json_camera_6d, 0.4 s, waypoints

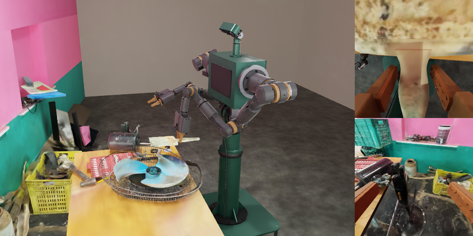R -167 -93 2281, -88 44 -19, -34 -30 89, 72. L 11 121 2026, -15 95 27, -31 -31 90, 34. Camera 911, 0 -94 -34
{"right": {"position": [-0.167, -0.093, 2.281], "rotation": [-0.331, -0.849, -0.411, -0.340, -0.298, 0.892], "gripper": 0.072}, "left": {"position": [0.011, 0.121, 2.026], "rotation": [-0.939, -0.049, -0.342, -0.311, -0.307, 0.900], "gripper": 0.034}}

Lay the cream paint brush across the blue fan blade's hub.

{"right": {"position": [-0.167, -0.093, 2.281], "rotation": [-0.332, -0.849, -0.410, -0.341, -0.298, 0.892], "gripper": 0.072}, "left": {"position": [0.005, 0.084, 1.986], "rotation": [-0.938, -0.055, -0.342, -0.309, -0.311, 0.899], "gripper": 0.020}}
